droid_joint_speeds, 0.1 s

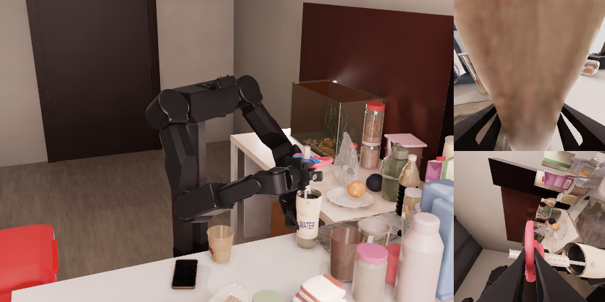R joints -41 14 16 -85 -112 -19 71, 624 -40 335, 7 100 2, 22 1 -98, 13. L joints 25 -26 -65 87 38 19 13, 585 24 82, 82 -57 -1, -57 -82 -2, 76. Torso joints 35. Base. Camera 1376 -1250 896, -64 69 -34, 73 68 0

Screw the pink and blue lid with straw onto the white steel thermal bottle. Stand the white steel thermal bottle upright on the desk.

[0.05, 0.00, 0.14, 0.09, -0.10, 0.13, -0.10, 1.00, -0.02, 0.01, 0.02, -0.01, -0.03, 0.08, -0.02, 0.28, 0.000, 0.000, 0.000, 0.00]
